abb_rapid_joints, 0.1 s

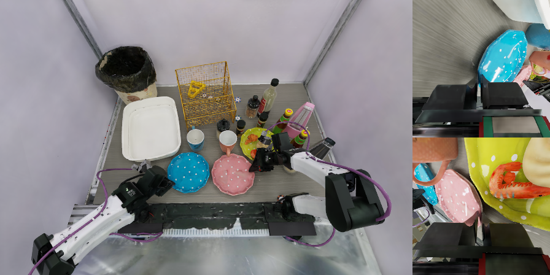R joints 10 74 26 -19 -29 13, 193 -179 22, 26 54 -80, 14 -84 -52, 5. L joints -42 28 11 -40 -14 -80, 129 197 23, 56 -18 -81, 51 -69 50, 5. Camera -119 17 849, 51 2 -86, -1 -100 -3
T_ROB_R: MoveAbsJ [9.7,73.8,26.1,-19.2,-29.1,12.9], vmax, fine, tool0;
T_ROB_R: g_MoveTo 5.5;
T_ROB_L: MoveAbsJ [-42.2,28.0,11.1,-40.0,-14.0,-80.0], vmax, fine, tool0;
T_ROB_L: g_MoveTo 4.7;

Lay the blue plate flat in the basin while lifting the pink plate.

T_ROB_R: MoveAbsJ [9.6,74.0,25.7,-20.1,-28.0,12.2], vmax, fine, tool0;
T_ROB_R: g_MoveTo 0.0;
T_ROB_L: MoveAbsJ [-42.6,28.3,11.1,-40.5,-13.9,-80.1], vmax, fine, tool0;
T_ROB_L: g_MoveTo 0.0;
